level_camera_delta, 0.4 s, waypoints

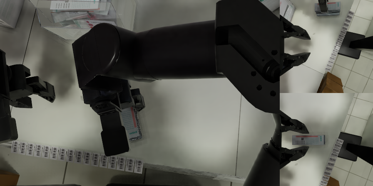R -168 801 173, 0 100 1, -98 0 -20, 48. L -369 748 193, 0 100 0, -98 0 -21, 49. Camera 856, -16 95 25, 99 17 0

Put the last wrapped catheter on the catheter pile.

R523459500500500500501 L500500500500500500501
